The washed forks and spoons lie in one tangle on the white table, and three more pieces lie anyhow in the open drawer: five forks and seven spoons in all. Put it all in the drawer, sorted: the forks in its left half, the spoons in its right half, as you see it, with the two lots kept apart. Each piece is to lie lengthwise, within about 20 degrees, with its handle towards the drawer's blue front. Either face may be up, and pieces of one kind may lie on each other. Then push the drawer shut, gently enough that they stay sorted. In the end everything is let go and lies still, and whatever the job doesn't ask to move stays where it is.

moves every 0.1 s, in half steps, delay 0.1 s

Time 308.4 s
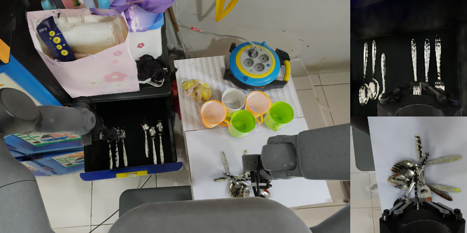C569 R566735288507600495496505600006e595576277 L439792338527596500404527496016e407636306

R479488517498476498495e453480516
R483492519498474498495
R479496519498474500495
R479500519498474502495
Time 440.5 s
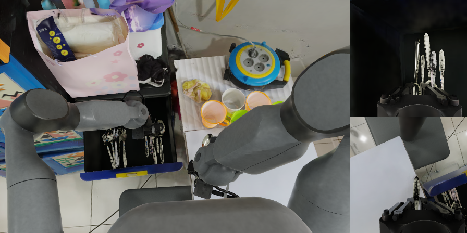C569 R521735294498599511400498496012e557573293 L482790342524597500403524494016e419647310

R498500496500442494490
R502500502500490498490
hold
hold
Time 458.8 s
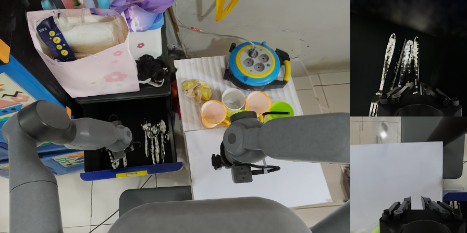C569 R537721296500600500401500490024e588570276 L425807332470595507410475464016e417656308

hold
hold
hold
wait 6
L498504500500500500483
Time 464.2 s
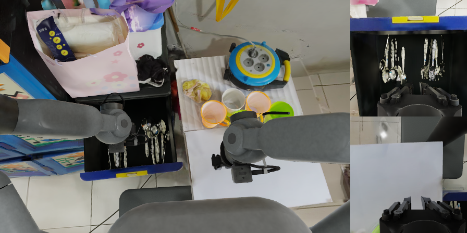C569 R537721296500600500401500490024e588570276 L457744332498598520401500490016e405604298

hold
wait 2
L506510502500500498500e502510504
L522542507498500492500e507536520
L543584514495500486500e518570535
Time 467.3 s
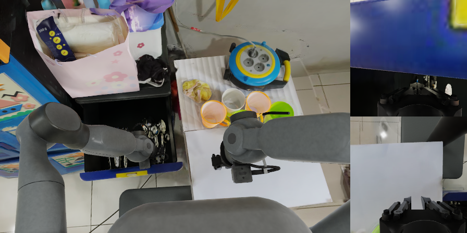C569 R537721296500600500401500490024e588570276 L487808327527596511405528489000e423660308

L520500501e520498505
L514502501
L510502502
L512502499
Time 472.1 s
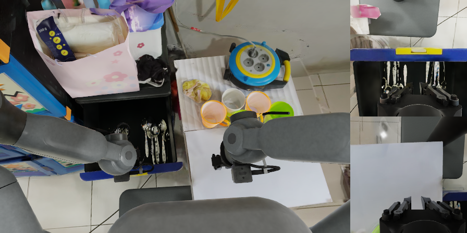C569 R537721296500600500401500490024e588570276 L460752309498598519401500489015e406612302

L507522442
L509526426496502498500
L508518446
L506528454
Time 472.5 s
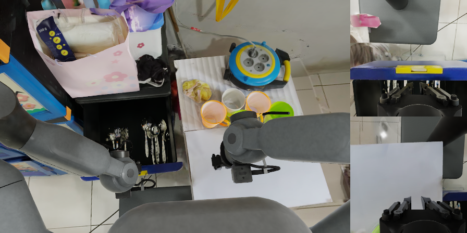C569 R537721296500600500401500490024e588570276 L461756298499598518401501490015e409617304

L504542452
L501552438496502500500e505576516
L502532460e488558505
L497542484
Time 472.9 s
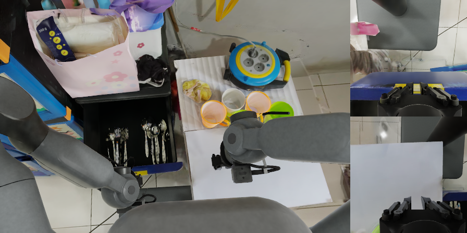C569 R537721296500600500401500490024e588570276 L461764289498599517400500491015e410627307

L494560504
L486560505
L491532520e478532491
L498510534e469514485
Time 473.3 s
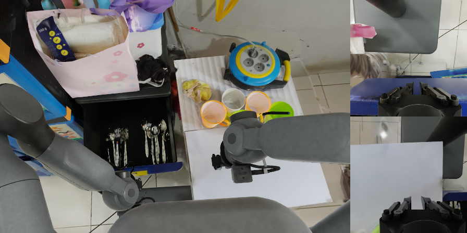C569 R537721296500600500401500490024e588570276 L460773290499599517400500491015e409635307

L498502550
L497500562
L495500574
L494498590
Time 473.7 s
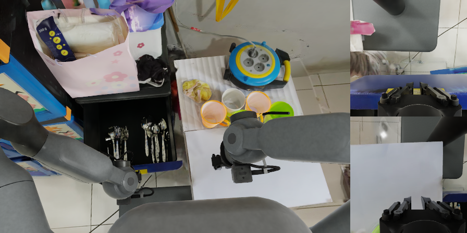C569 R537721296500600500401500490024e588570276 L459774301499599515400500491015e405634305

L492498594
L495496568
L495496566
L495498570
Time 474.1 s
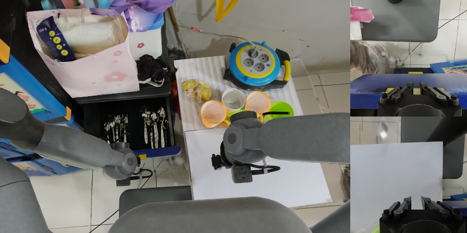C569 R537721296500600500401500490024e588570276 L458774311499599515400500491015e404631304

L494498590
L495496574
L495496570
L495498570
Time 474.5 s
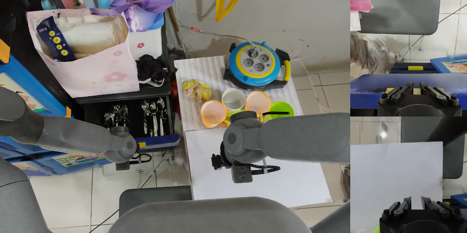C569 R537721296500600500401500490024e588570276 L457774323499599515400500491015e405630305

L494496588
L495494570
L495494568
L495498572
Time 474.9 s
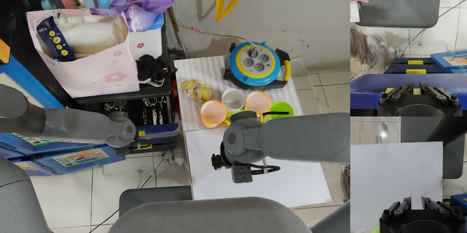C569 R537721296500600500401500490024e588570276 L455774337499599515400500491015e406630305

L494496584
L495494568
L497496556
L498498546
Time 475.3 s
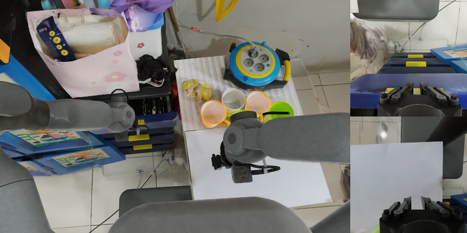C569 R537721296500600500401500490024e588570276 L454774347499599516400500491015e408630306

L498496546
L498496542
L500498534
L499498528
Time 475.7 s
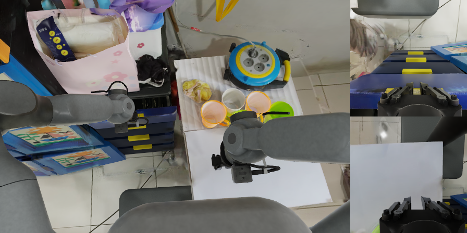C569 R537721296500600500401500490024e588570276 L453774354499599516400500491015e410631307

L501498524
L501496522
L501496520
L501496520
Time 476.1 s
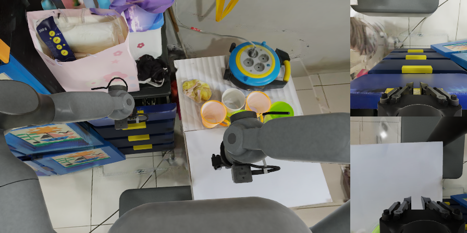C569 R537721296500600500401500490024e588570276 L453774356499599516400500491015e410632307

L501498520
L501498518
L503496514e494510498
L501494514e494508498
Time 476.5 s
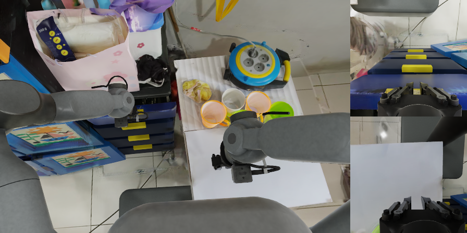C569 R537721296500600500401500490024e588570276 L453774357499599516400500491015e410632307

L503494514
L501494514
L501494514
L501494514
L501494514
L501494514
L501494514
L501494514
L501494514
L501494514
L501494514
L503486486502498500524
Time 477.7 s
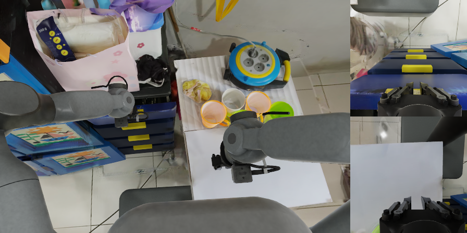C569 R537721296500600500401500490024e588570276 L453774357499599516400500491015e409632307

L506480460502498500524
L511482441500500500516
L510494454
L506472446
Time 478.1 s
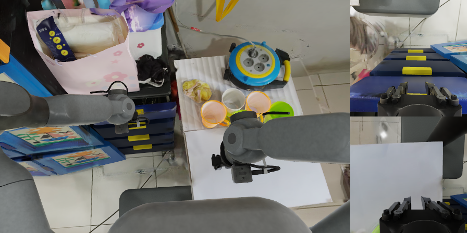C569 R537721296500600500401500490024e588570276 L454769349498598518401500490038e406628305

L503446432
L510462448
L507492476
L500502492
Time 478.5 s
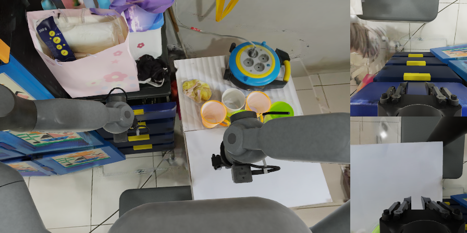C569 R537721296500600500401500490024e588570276 L455763343498598518401500490038e403624303

L500502494
L500502494
L500502494
L500502494
L500502496
hold
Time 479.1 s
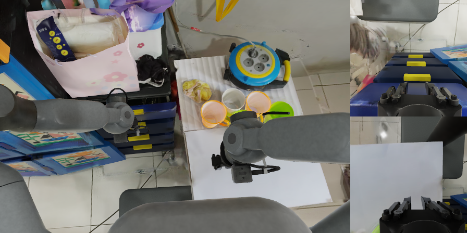C569 R537721296500600500401500490024e588570276 L455764342498598517401500490038e403624303

hold
hold
hold
hold
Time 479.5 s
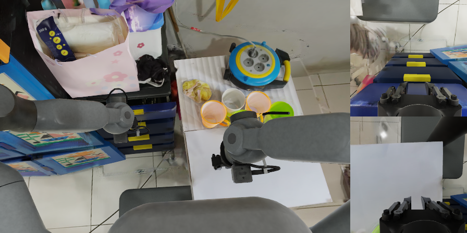C569 R537721296500600500401500490024e588570276 L455764342498598517401500490038e403624303

hold
hold
hold
hold
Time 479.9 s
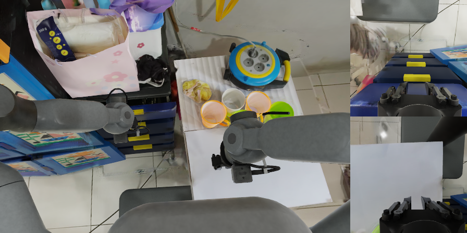C569 R537721296500600500401500490024e588570276 L455764342498599517401500490038e403624303

hold
hold
hold
hold
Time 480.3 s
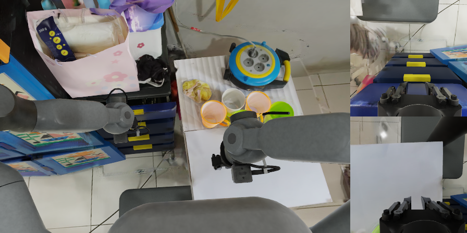C569 R537721296500600500401500490024e588570276 L455764342498599517401500490038e403624303

done
